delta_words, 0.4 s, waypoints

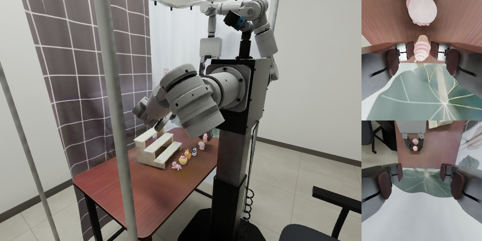R 208 160 1343, -2 100 -3, -80 0 60, 101. L 191 592 1222, 31 85 43, -81 -1 59, 43. Camera 651, 0 34 94, 100 0 0

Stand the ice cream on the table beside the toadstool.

R right 0 tipaway 0 L right 2 down 12 ccw 1 close 1
